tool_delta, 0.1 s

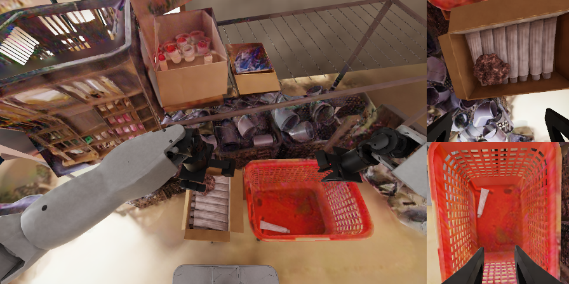R 348 621 256, -35 94 0, 1 0 100, 29. L -32 588 249, 15 99 6, -21 9 -97, 89. Base. Head 0 58. Camera 1422, 0 85 52, 100 0 0

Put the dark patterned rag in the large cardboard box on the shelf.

R500500500500500500499 L497503517498497505500 B500500500
